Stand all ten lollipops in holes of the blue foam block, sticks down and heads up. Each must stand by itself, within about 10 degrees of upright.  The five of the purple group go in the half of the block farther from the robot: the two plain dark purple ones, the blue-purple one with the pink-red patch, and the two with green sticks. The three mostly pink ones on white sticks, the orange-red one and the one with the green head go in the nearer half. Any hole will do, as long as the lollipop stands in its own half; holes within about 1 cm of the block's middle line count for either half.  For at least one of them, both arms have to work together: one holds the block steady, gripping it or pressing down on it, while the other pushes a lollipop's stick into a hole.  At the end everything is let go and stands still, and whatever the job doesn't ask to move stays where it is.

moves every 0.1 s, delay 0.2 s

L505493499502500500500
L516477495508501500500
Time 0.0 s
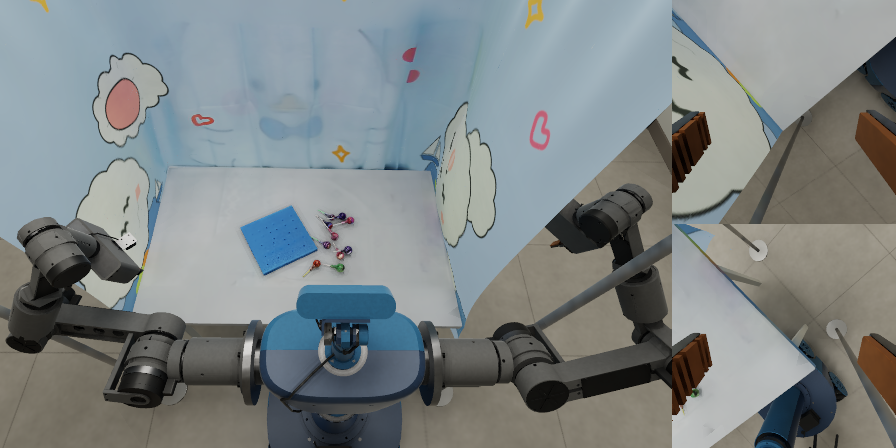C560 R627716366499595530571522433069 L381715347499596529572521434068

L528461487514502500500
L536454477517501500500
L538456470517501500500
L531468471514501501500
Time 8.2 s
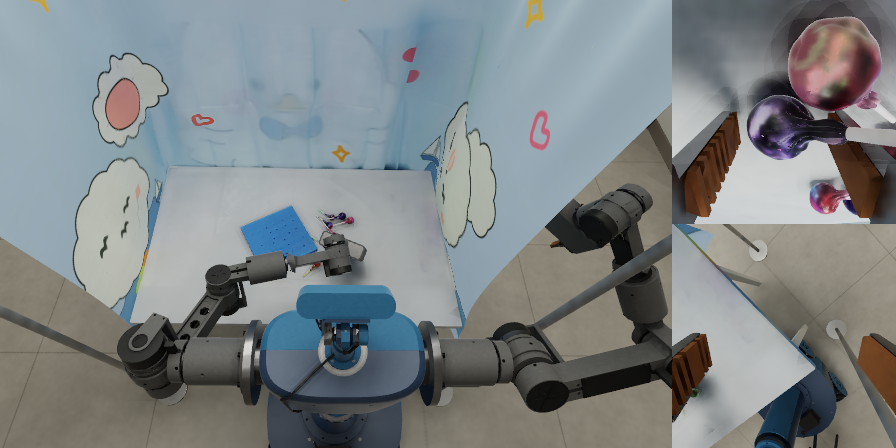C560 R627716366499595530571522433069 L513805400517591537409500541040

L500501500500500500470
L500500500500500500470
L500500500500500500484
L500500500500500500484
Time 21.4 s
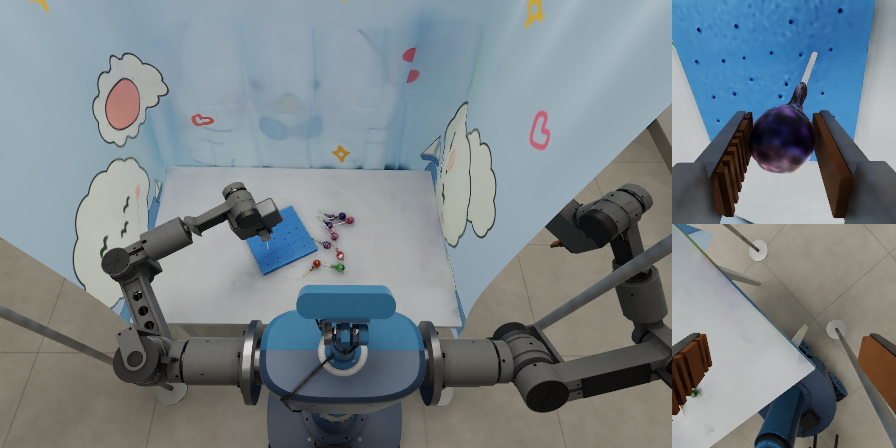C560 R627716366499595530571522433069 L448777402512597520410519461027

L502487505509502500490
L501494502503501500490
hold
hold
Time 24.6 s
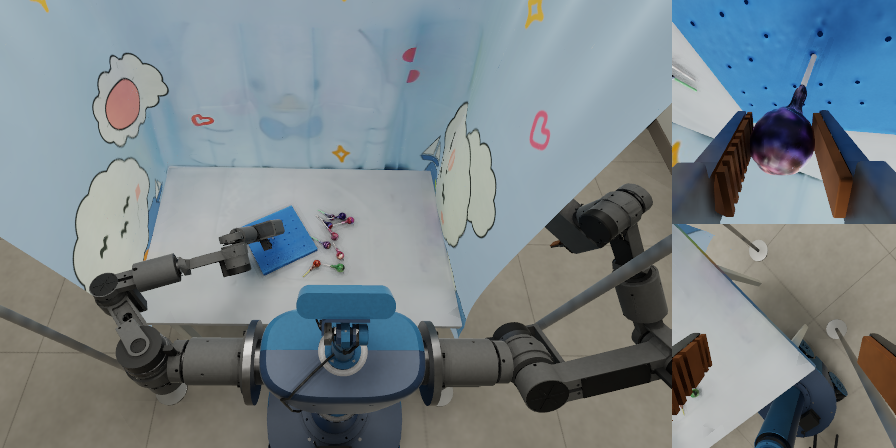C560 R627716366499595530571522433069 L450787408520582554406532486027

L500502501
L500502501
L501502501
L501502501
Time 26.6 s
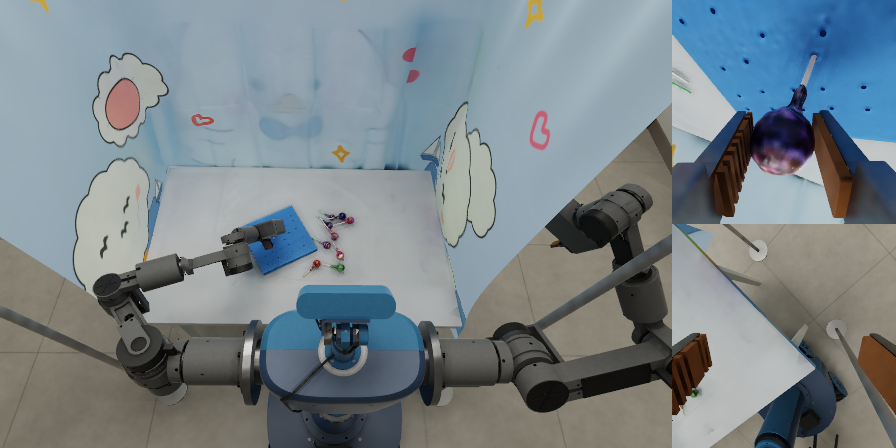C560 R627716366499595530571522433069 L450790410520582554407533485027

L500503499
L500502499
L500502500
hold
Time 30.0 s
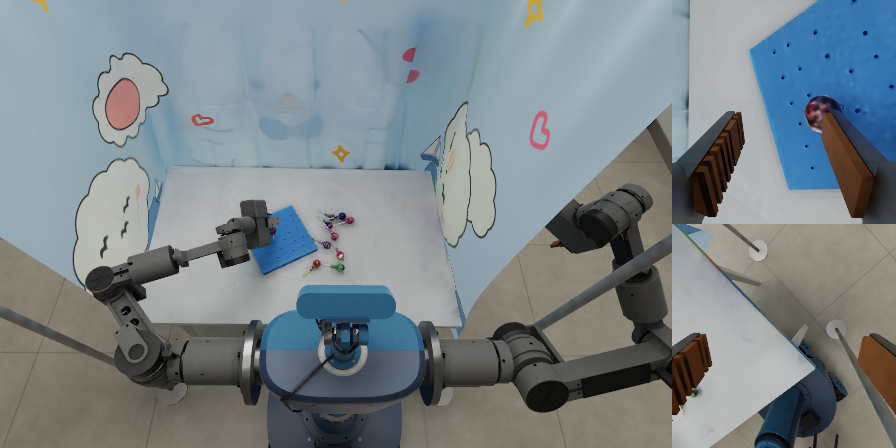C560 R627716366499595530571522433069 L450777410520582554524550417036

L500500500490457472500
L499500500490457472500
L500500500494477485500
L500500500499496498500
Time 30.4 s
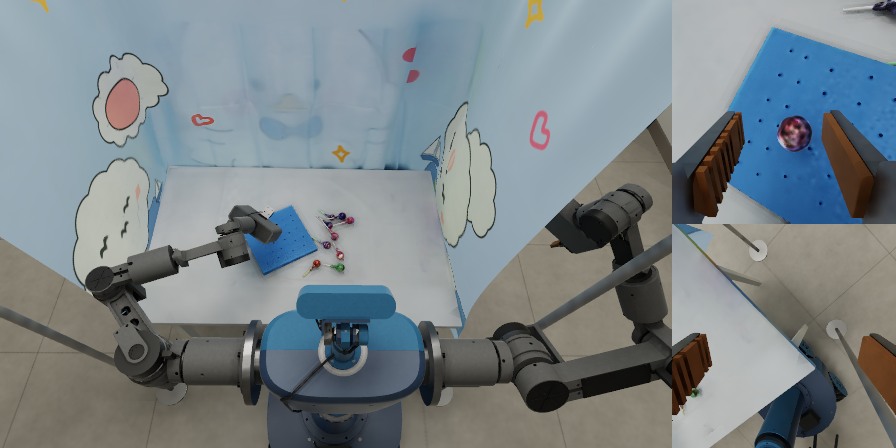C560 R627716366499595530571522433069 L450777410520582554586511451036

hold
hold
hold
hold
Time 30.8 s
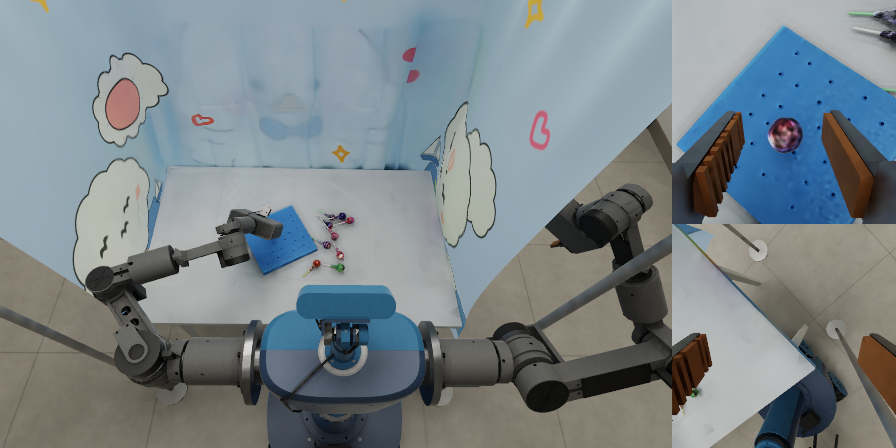C560 R627716366499595530571522433069 L450777410520582554592503461036

L501501501
L505505503499497500500
L511510505498493499500
L519514506498491499500
L524518506498489500500
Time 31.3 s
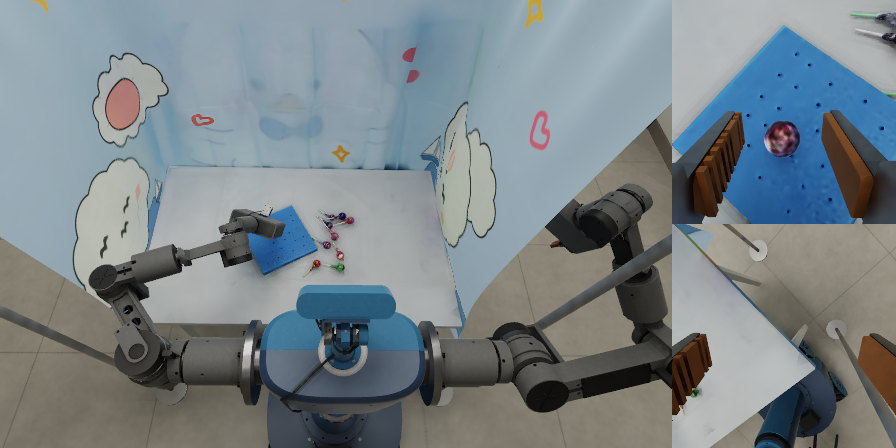C560 R627716366499595530571522433069 L451779411518582554594502465036

L530520504499487500500
L536520500499486498500
L541519496500486498500
L543518491501485497500
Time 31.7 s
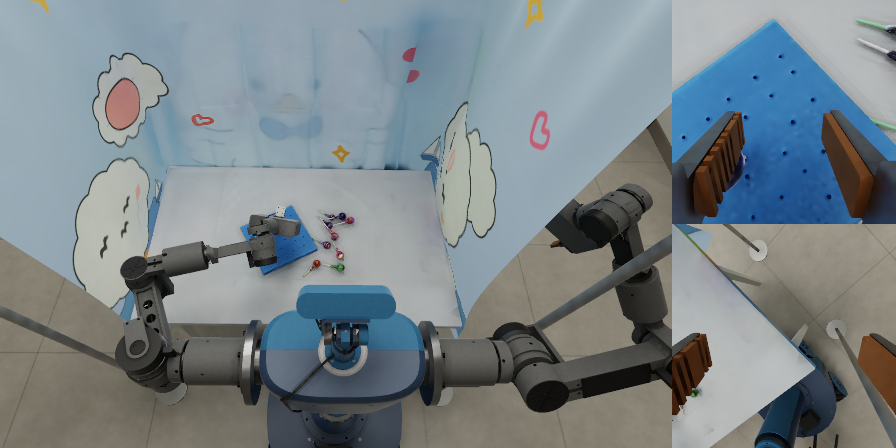C560 R627716366499595530571522433069 L462786414509583555599500484036

L545515486502485496500
L544512483502485496500
L541508480502486496500
L536504479503488496500
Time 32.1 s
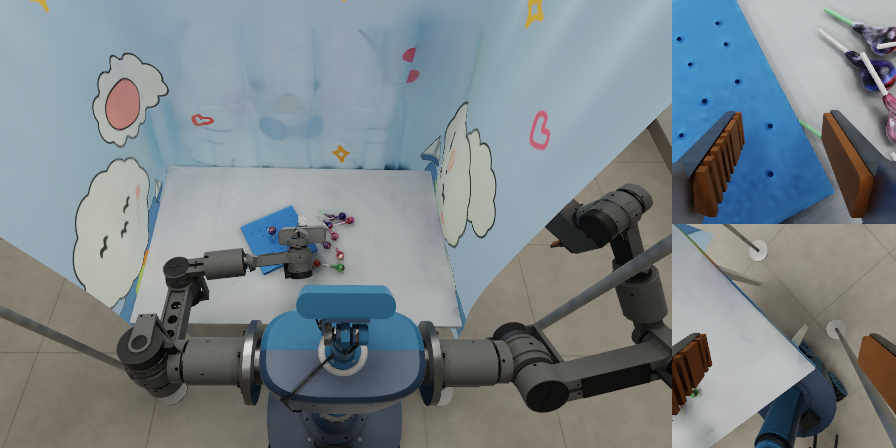C560 R627716366499595530571522433069 L479793410500582557600495508036

L530502481503491496500
L522501485502493497500
L513500490501496498500
L506500496
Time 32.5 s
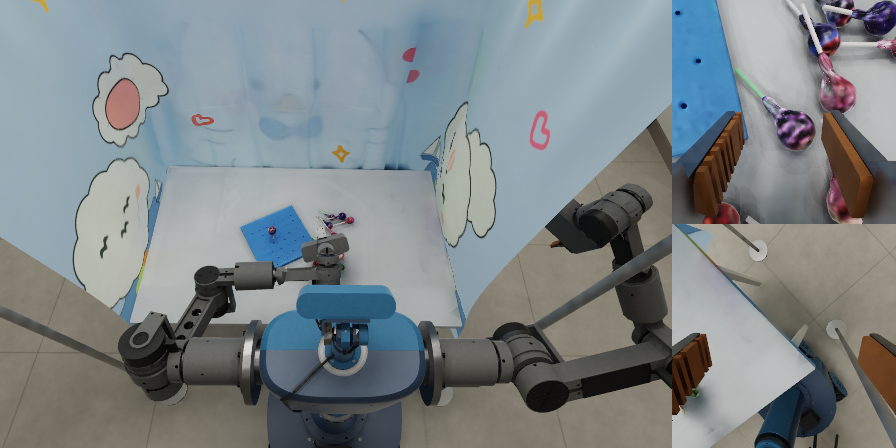C560 R627716366499595530571522433069 L493795402495580560596488525036

L501500500
hold
hold
hold
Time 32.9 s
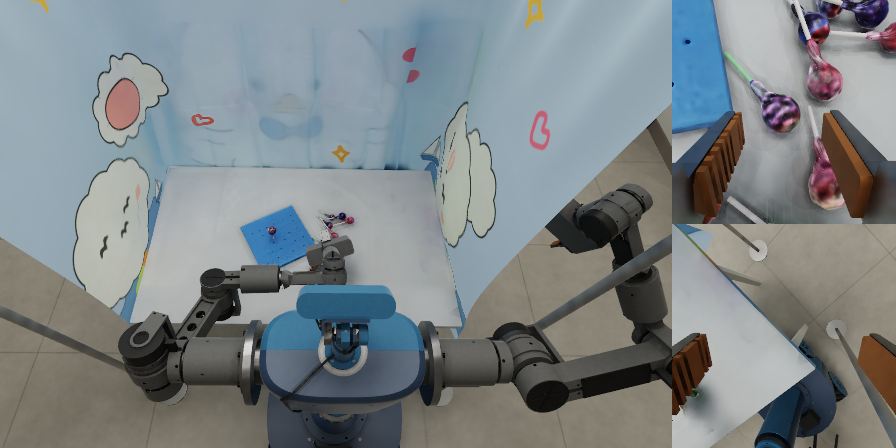C560 R627716366499595530571522433069 L495795400494580560595487527036

L501503501
L502507503
L501509504
L500509504
L500511505
L500512505
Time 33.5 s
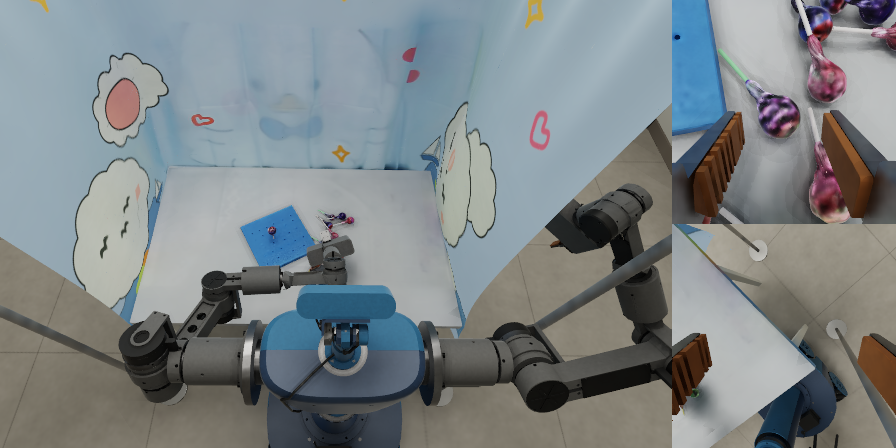C560 R627716366499595530571522433069 L495798402494580560595487528036

L500509503
L499508503
L499508504
L500507503
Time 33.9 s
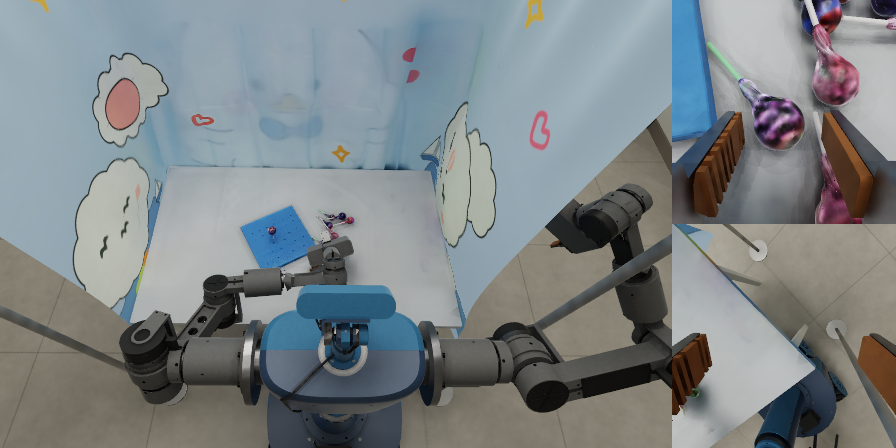C560 R627716366499595530571522433069 L495802404494580560595486528036

L500505502
L500503501
L500502501
L500501501500500500474
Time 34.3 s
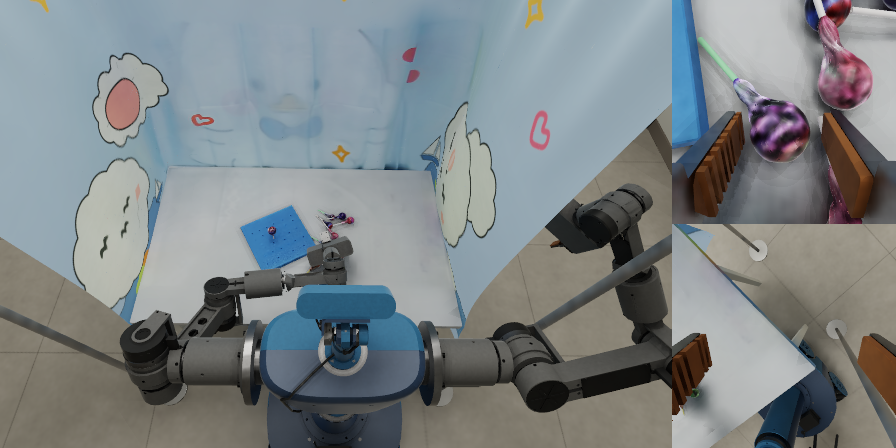C560 R627716366499595530571522433069 L495805405494580560595486528036

L500501500500500500474
L500500500500500500485
L500500500500500500485
L500500500500500500485
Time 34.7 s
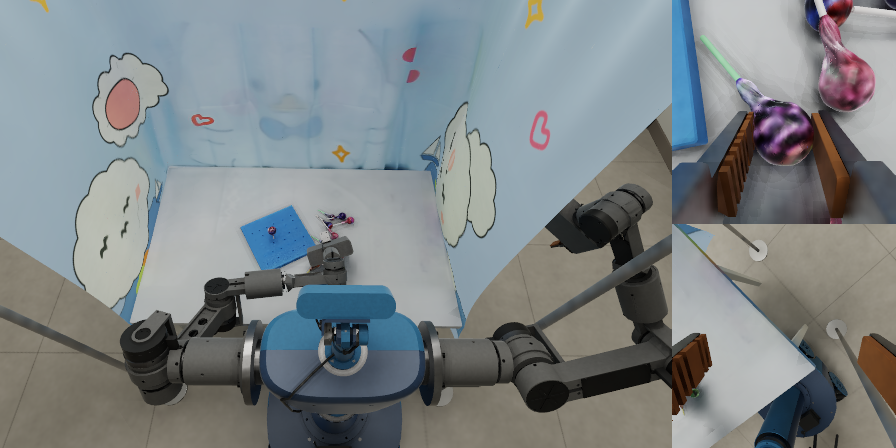C560 R627716366499595530571522433069 L495805405494580560595486528025

L498491501
L496482501
L497466502
L499454501
L500449501
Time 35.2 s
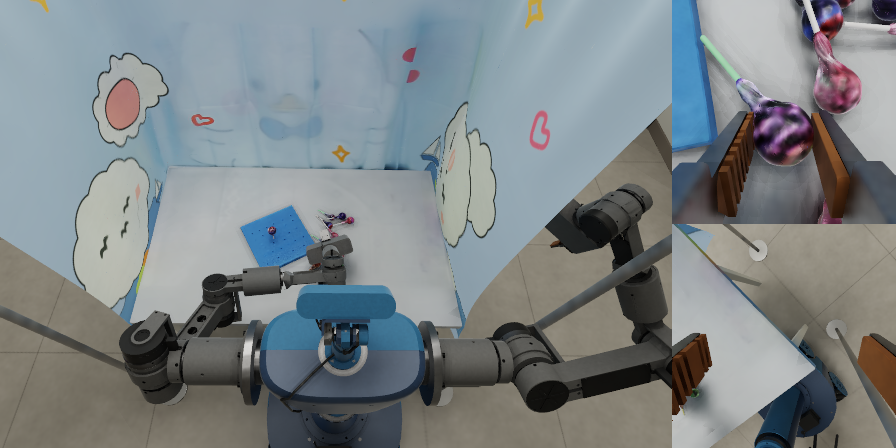C560 R627716366499595530571522433069 L495800405494580560595487527025

L500449501
L500449501
L500449500
L500470500
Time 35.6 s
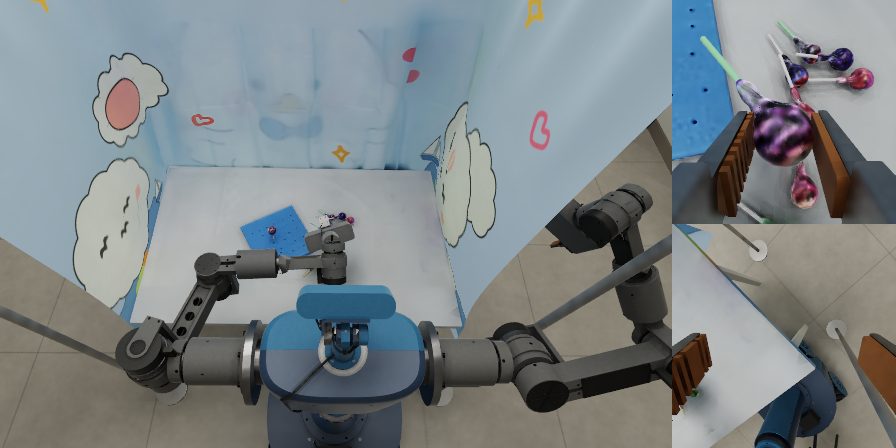C560 R627716366499595530571522433069 L495779405494580559595487527025

L500492501
hold
hold
L500500500499519514490
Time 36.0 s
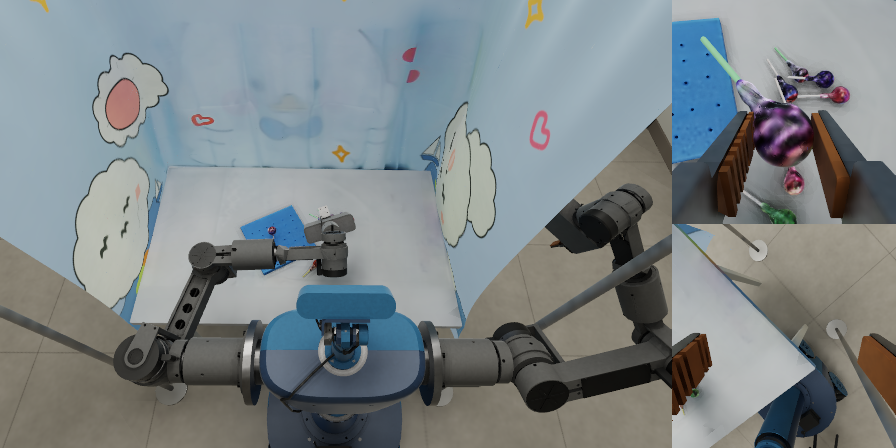C560 R627716366499595530571522433069 L495768405494580560595487527025

L500500500497538528490
L500500500496541532490
L500500500497541531490
L500500500497542531490
L499500500497542531490
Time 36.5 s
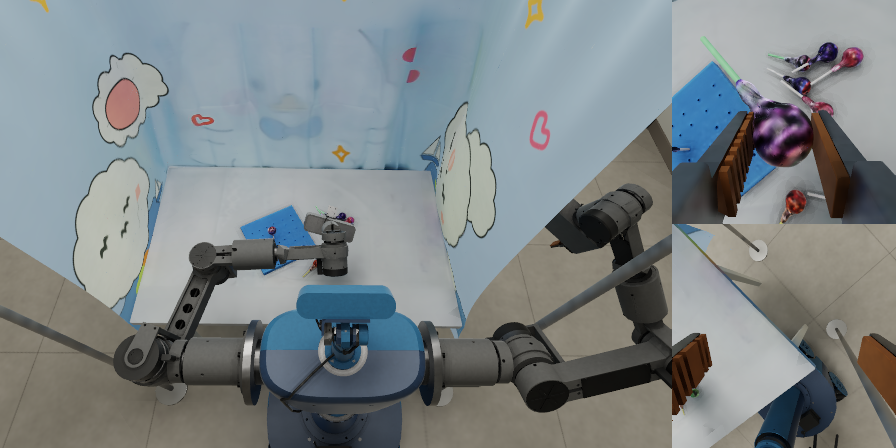C560 R627716366499595530571522433069 L494769405494580559593527474025

L500500500497542531490
L500500500497542532490
L500500500497541531490
L500500500497541531490
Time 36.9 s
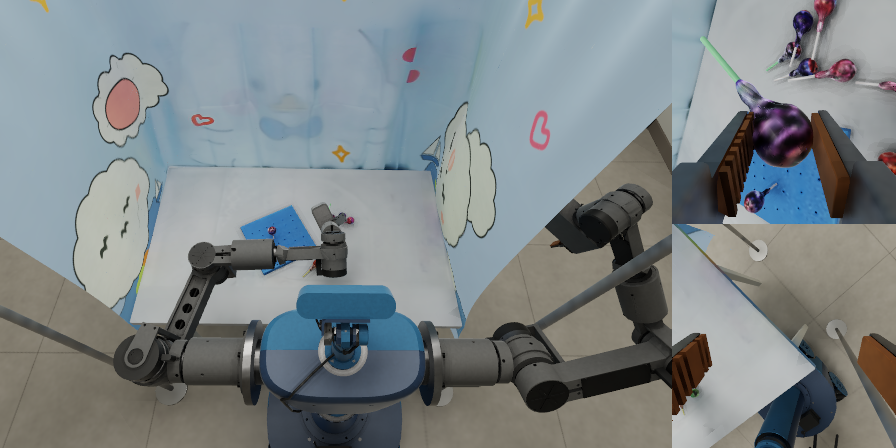C560 R627716366499595530571522433069 L494769405494580560535558426025

L500500500497542531490
L500500500496542531490
L500500501496541532490
L500500500497541532490
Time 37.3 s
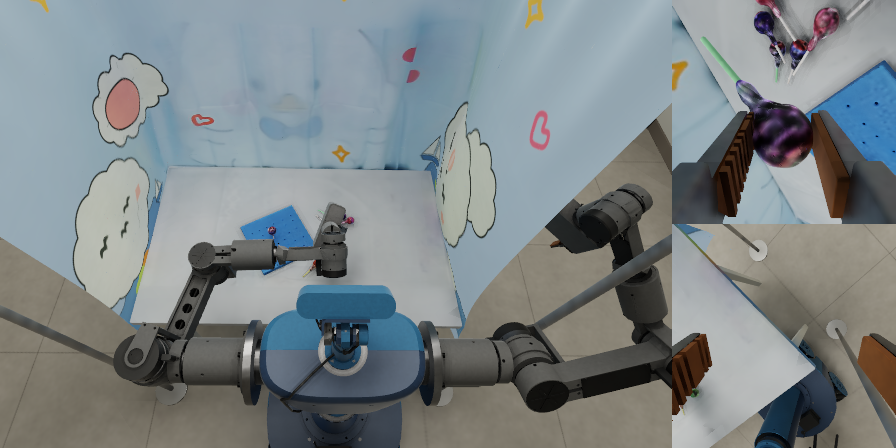C560 R627716366499595530571522433069 L494769405494580560455551427025

L500500500497542531490
L500500500497542531490
L500499500497542531490
L500499500497541531490
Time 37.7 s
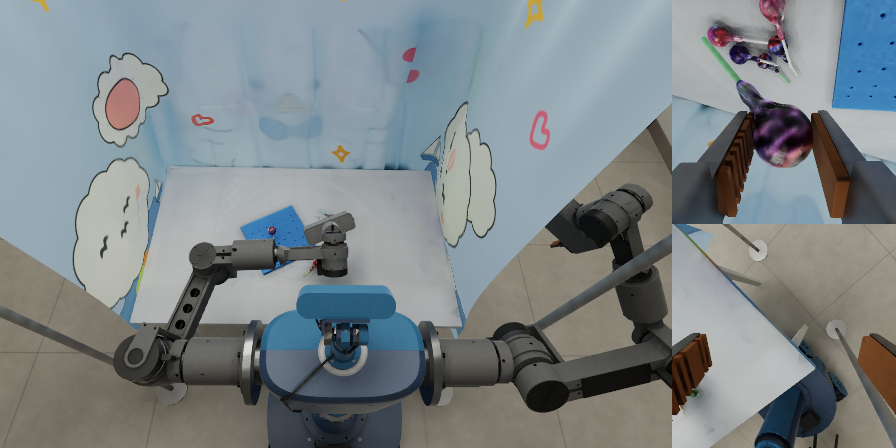C560 R627716366499595530571522433069 L494769405494580560404511475025

L500500501498522517490
L500500500499504503490
hold
hold
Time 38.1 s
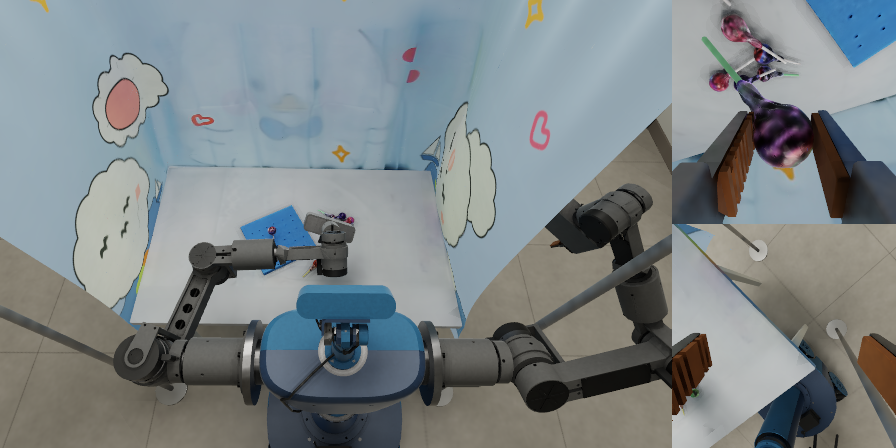C560 R627716366499595530571522433069 L494769405494580559404478520025

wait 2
L498501502501500500490
L494504507502499502490
L487508513504499505490
L481511518506498508490
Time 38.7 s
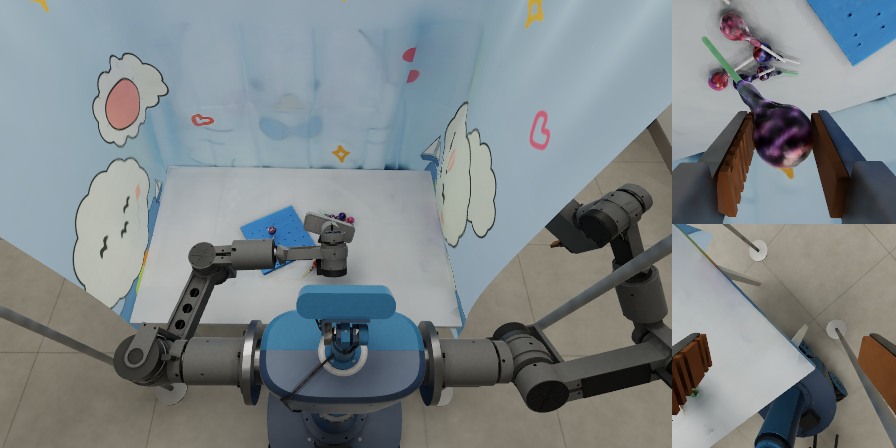C560 R627716366499595530571522433069 L494769406493579560405477519025

L477515519506498510490
L473517517506498511490
L470518515506497512490
L469518511506497514490
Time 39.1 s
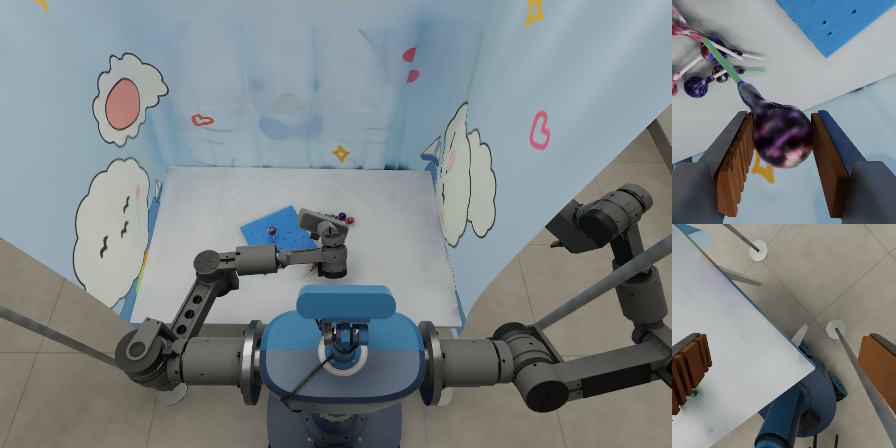C560 R627716366499595530571522433069 L485774413482572567408464515025

L471517506506497514490
L473515502505497513490
L478512499504498511490
L484508499503499508490
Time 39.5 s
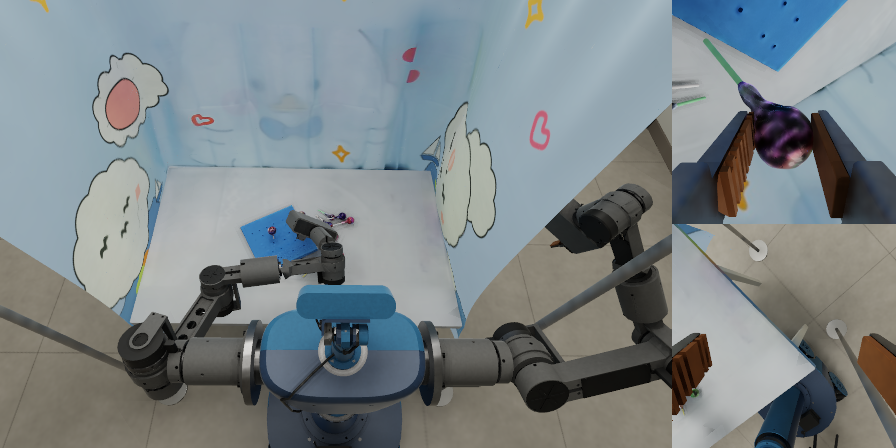C560 R627716366499595530571522433069 L472781418466561572417445506025

L490505499501499505490
L497502499
hold
hold
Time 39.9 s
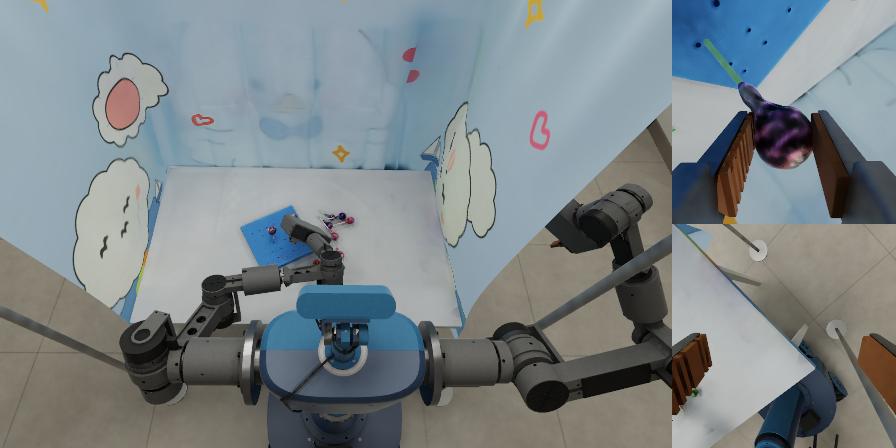C560 R627716366499595530571522433069 L466784417458554573423437503025

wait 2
L500501501
L501501501
L502501500
L503501501
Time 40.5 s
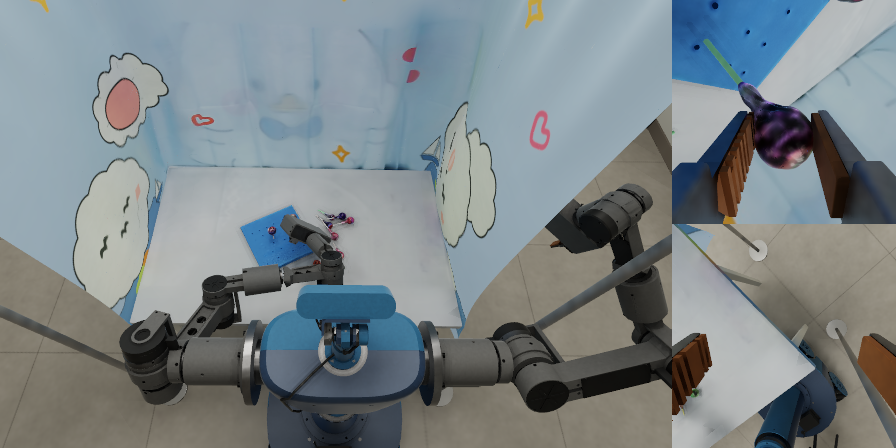C560 R627716366499595530571522433069 L466784417458554573423436503025

L502501501
L502501501
L502501501
L503501501
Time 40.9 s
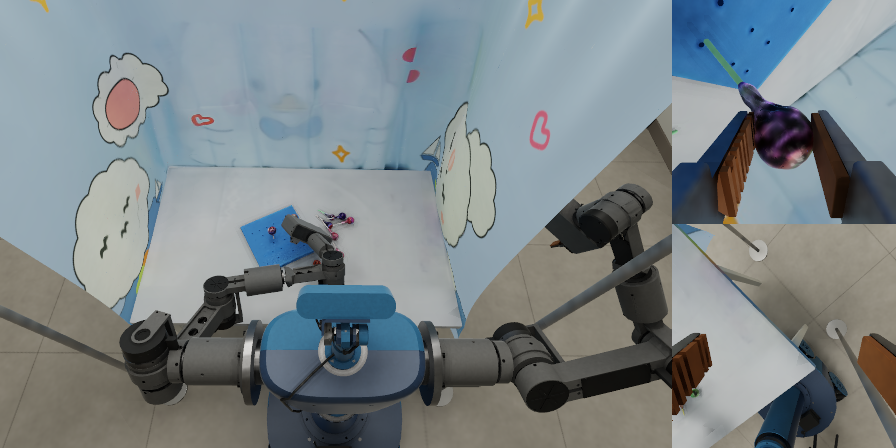C560 R627716366499595530571522433069 L467784418458554573423436503025

L502501501
L502501501
hold
L501501501
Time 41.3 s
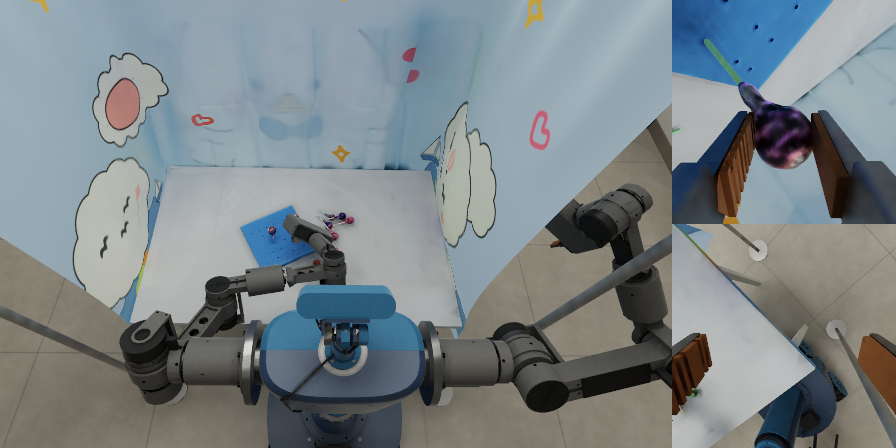C560 R627716366499595530571522433069 L468785418458554573423436503025

L501502501
L500502501
L500502502
L500502502
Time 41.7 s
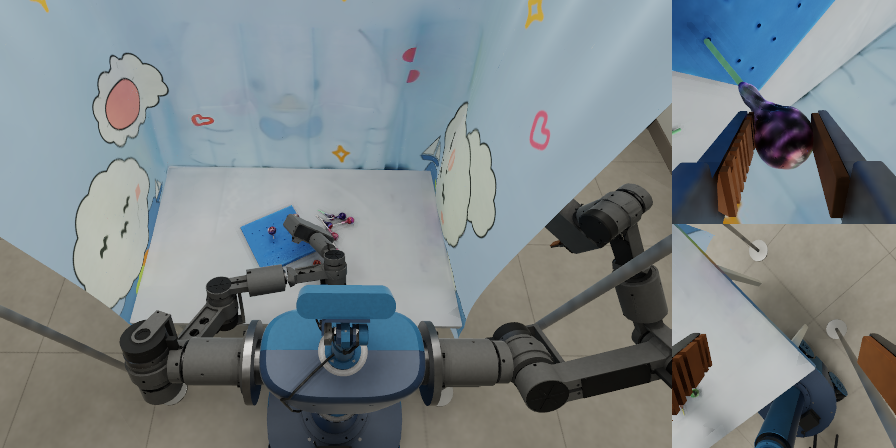C560 R627716366499595530571522433069 L468785418458554573423436503025

L500502501
L500502502
L500502502
L500501500
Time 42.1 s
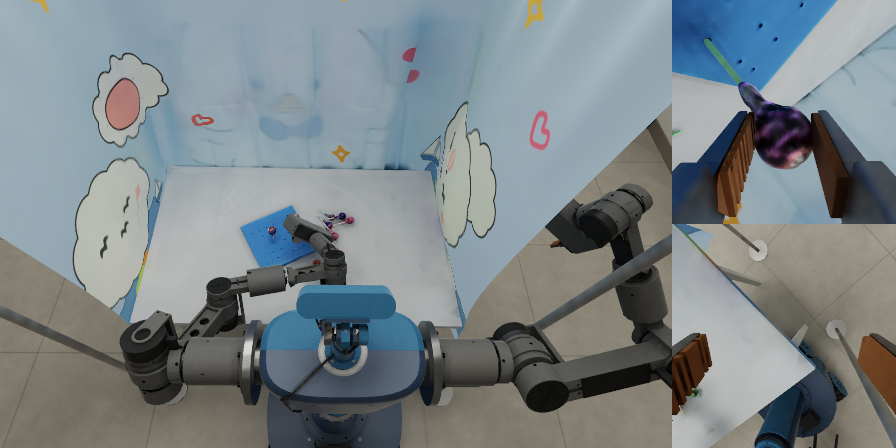C560 R627716366499595530571522433069 L468786419458554573423436503025

hold
hold
hold
hold
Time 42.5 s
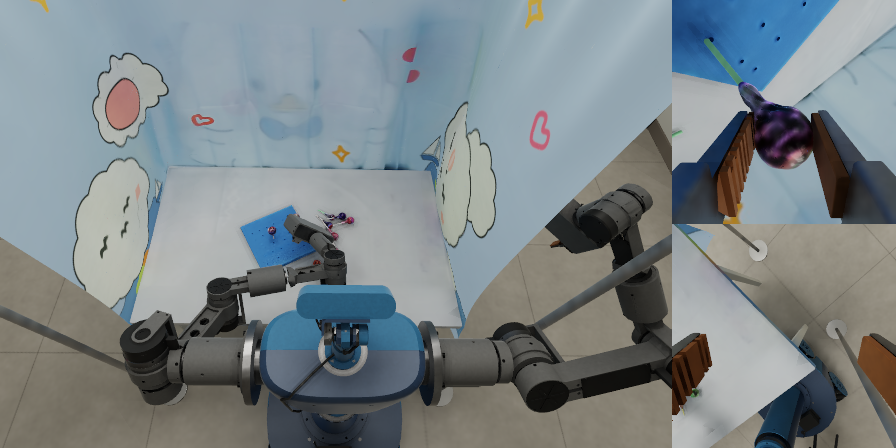C560 R627716366499595530571522433069 L468786419458554573423436503025

L499500501
L498500501
L498500501
L498501501
L498501501
hold
L499501501
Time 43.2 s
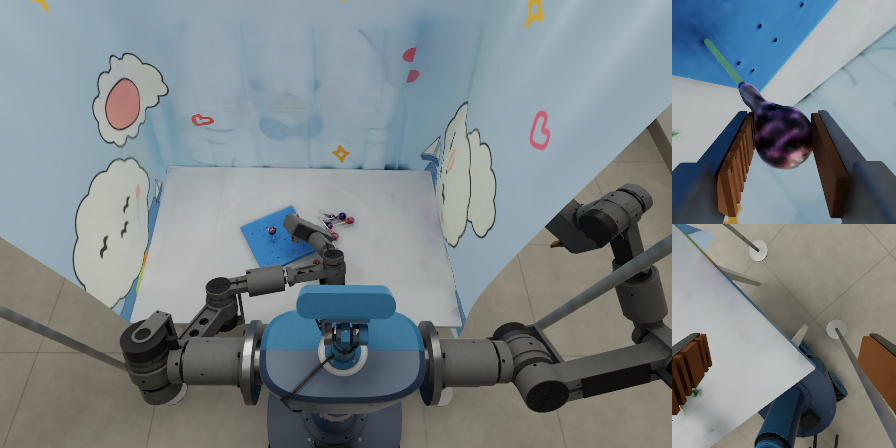C560 R627716366499595530571522433069 L467787420458554573423436503025

L500502502
L500502502
L500502501
L500502501
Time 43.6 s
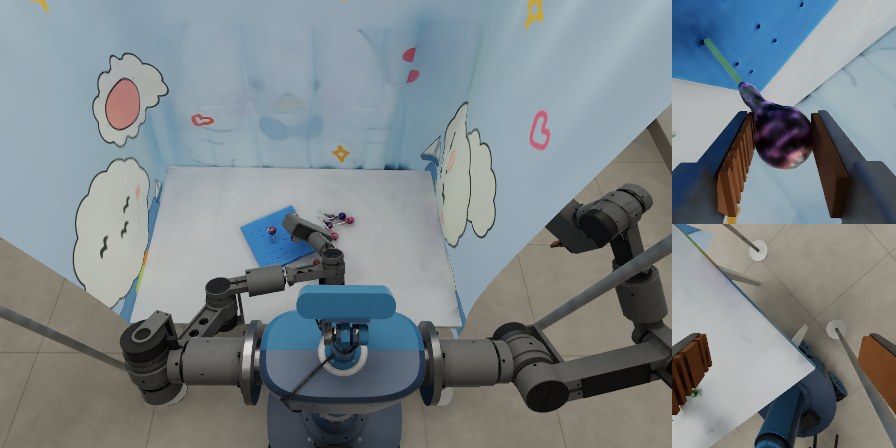C560 R627716366499595530571522433069 L467787420458554573423436503025

L500502502
L500502502
hold
L500502500
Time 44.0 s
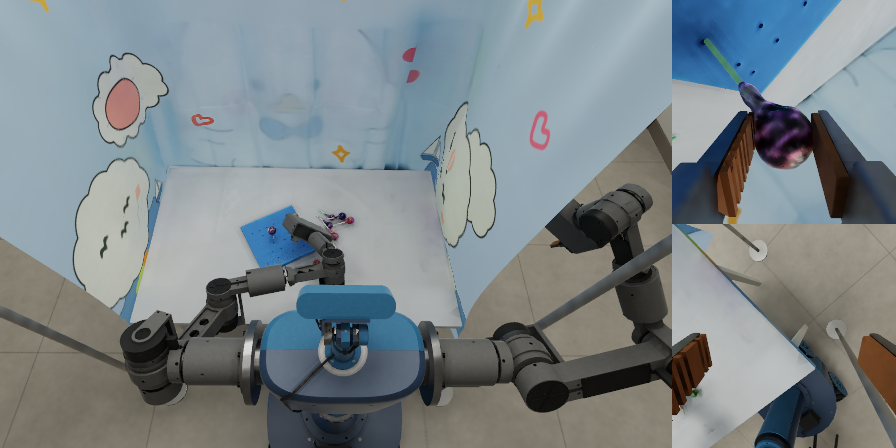C560 R627716366499595530571522433069 L467788421458554573423436503025

L500503500
L500503500
L500500500
L500500500
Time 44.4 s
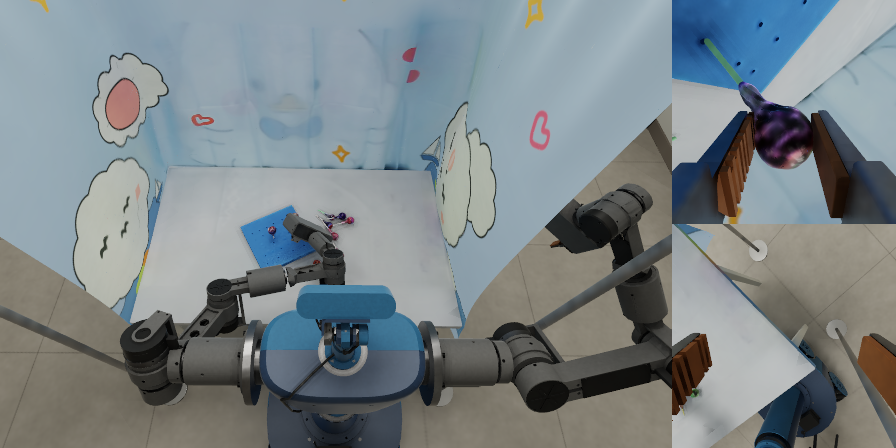C560 R627716366499595530571522433069 L467788421458554573423436503025

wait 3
L500500500
L499499500
L498499500
L498499500
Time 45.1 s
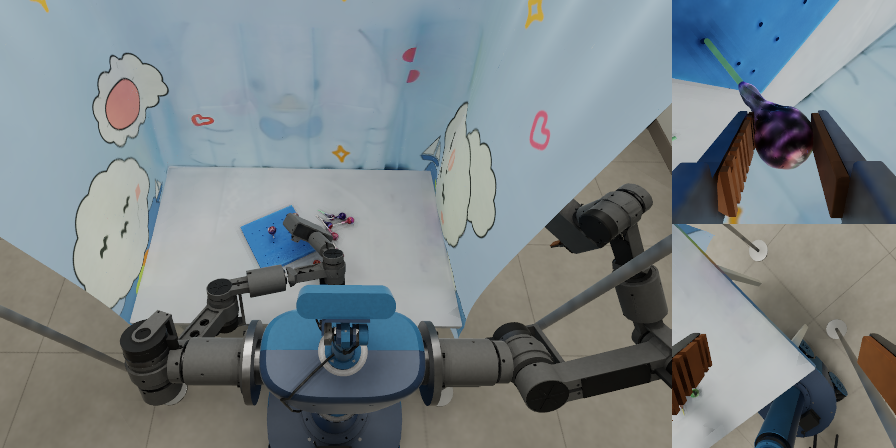C560 R627716366499595530571522433069 L467788421458554573423436503025

L499498501
L499498501
hold
L499499499
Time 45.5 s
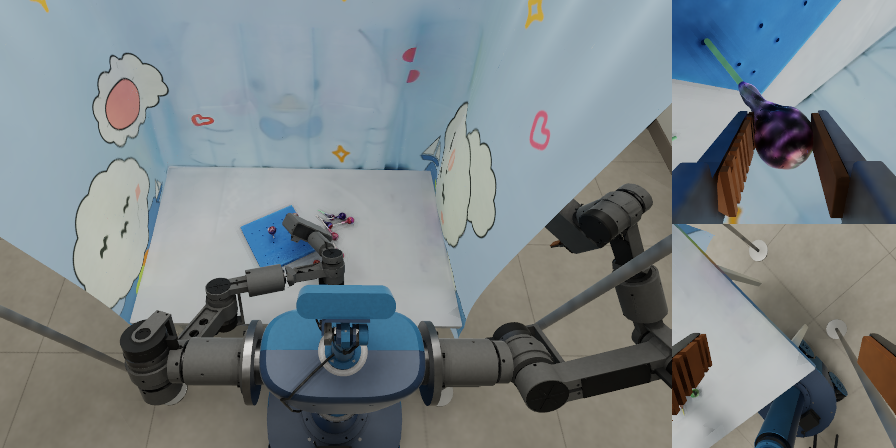C560 R627716366499595530571522433069 L467788421458554573423436503025

L500499498
L500499498
L500499498
L500499499
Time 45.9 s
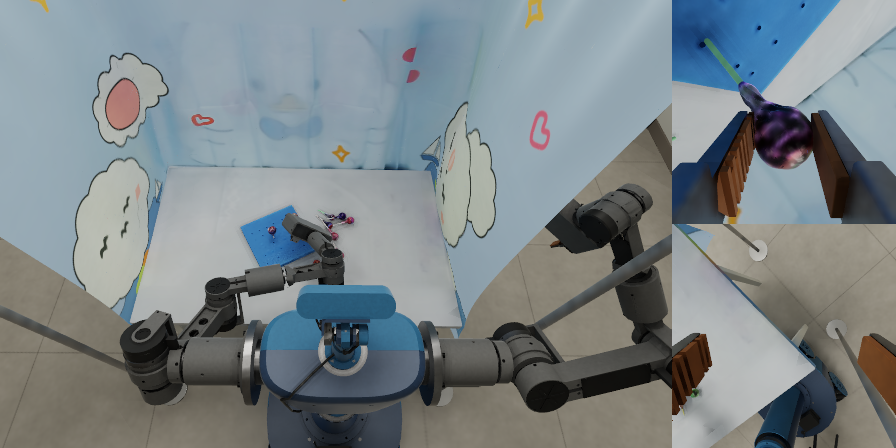C560 R627716366499595530571522433069 L467787420458555573423436503025

L500498499
L500498498
L500499498
L500499499
